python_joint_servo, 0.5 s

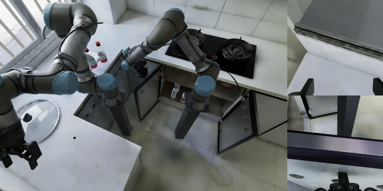R joints -24 -137 -95 -77 93 185, 288 72 622, -32 -56 -76, -87 50 0, 1. L joints 90 -77 -100 -59 91 0, -530 435 1175, -57 0 -82, 0 100 0, 87. Camera -563 1 1723, 52 7 -85, 7 -100 -4
right.servo_j([-0.410, -2.384, -1.658, -1.348, 1.628, 3.228])
right.gripper.move(0.001)
left.servo_j([1.571, -1.344, -1.749, -1.032, 1.582, 0.000])
left.gripper.move(0.087)

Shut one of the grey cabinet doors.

right.servo_j([-0.363, -2.350, -1.749, -1.341, 1.593, 3.175])
right.gripper.move(0.000)
